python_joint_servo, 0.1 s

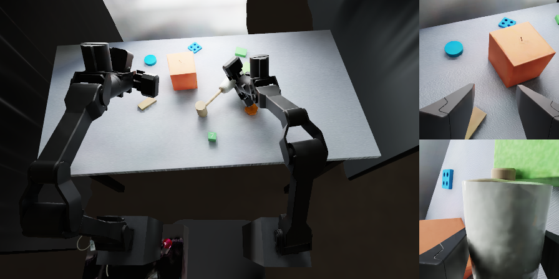R joints 10 125 84 3 -19 62, 560 -96 59, 68 44 -59, -35 -51 -78, 44. L joints -2 92 77 -25 12 8, 461 199 209, 74 -23 -63, -28 -96 2, 33. Camera -2 -25 795, 39 1 -92, 1 -100 -1
right.servo_j([0.172, 2.188, 1.472, 0.046, -0.327, 1.083])
right.gripper.move(0.044)
left.servo_j([-0.032, 1.610, 1.342, -0.430, 0.212, 0.146])
left.gripper.move(0.033)

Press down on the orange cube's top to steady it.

right.gripper.move(0.000)
left.servo_j([-0.037, 1.642, 1.353, -0.400, 0.223, 0.165])
